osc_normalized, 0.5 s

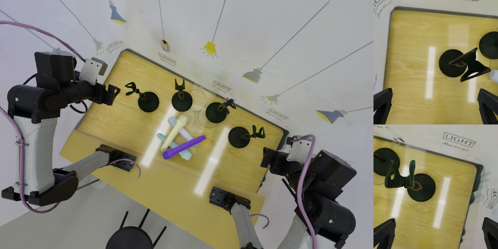R 275 -322 303, 46 2 -89, 14 -99 5, 90. L 288 340 305, 48 -2 -88, -4 -100 0, 90. Camera 205 -8 856, 9 4 -99, 35 -94 0

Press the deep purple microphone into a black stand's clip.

[0.008, 0.300, -0.038, -0.122, -0.026, 0.336, -0.84, 0.148, -0.161, 0.018, 0.034, -0.120, -0.061, -0.73]
